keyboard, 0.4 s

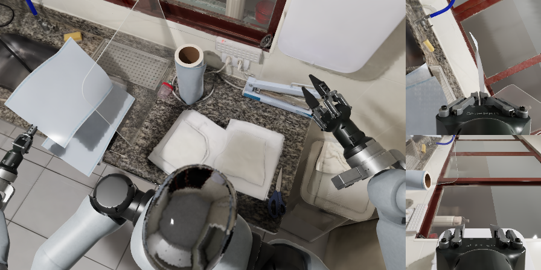R 250 571 373, -47 0 88, 0 -100 0, 50. L -555 858 418, 33 3 94, 42 -90 -12, 4. Camera 1076, 0 92 39, 100 0 0

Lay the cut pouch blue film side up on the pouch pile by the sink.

L> d1 f18 s4 k2 q1 l3 x4
